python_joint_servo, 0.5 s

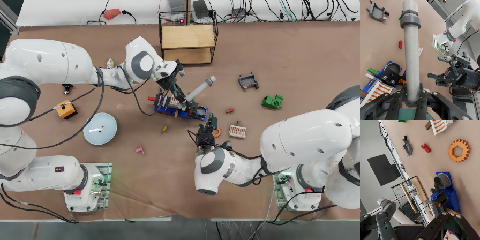R joints 59 16 28 -134 -81 102 -97, 252 -70 184, 91 -8 -42, -35 44 -83, 83. L joints 5 21 -51 -122 -42 135 57, 331 21 209, -40 -58 -71, -79 -18 59, 28. Camera -57 34 1055, 33 2 -94, -1 -100 -2
right.servo_j([1.038, 0.287, 0.485, -2.341, -1.420, 1.774, -1.689])
right.gripper.move(0.083)
left.servo_j([0.096, 0.372, -0.890, -2.124, -0.742, 2.356, 0.999])
left.gripper.move(0.028)

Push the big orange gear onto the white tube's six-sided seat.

right.servo_j([0.933, 0.158, 0.482, -2.420, -1.260, 2.062, -1.457])
left.gripper.move(0.000)
